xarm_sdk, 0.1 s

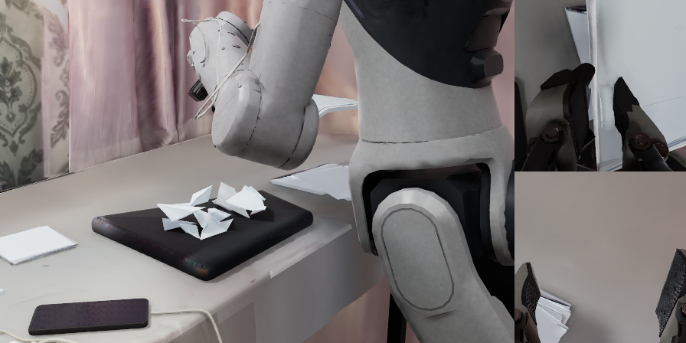R 475 -344 165, 33 23 -91, 26 -95 -14, 88. L 307 -37 154, 18 -71 -68, -20 -70 68, 12. Camera -445 994 451, 57 -77 -30, -80 -60 0
right.set_servo_cartesian([475.2, -343.7, 165.0, -171.2, -22.2, 11.9])
right.set_gripper_position(622)
left.set_servo_cartesian([306.6, -36.5, 154.1, 135.1, -15.5, -1.2])
left.set_gripper_position(84)

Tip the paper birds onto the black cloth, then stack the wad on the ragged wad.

right.set_servo_cartesian([475.1, -343.9, 164.9, -171.2, -22.2, 11.9])
right.set_gripper_position(624)
left.set_servo_cartesian([292.6, -50.9, 142.5, 135.0, -15.3, -1.2])
left.set_gripper_position(0)
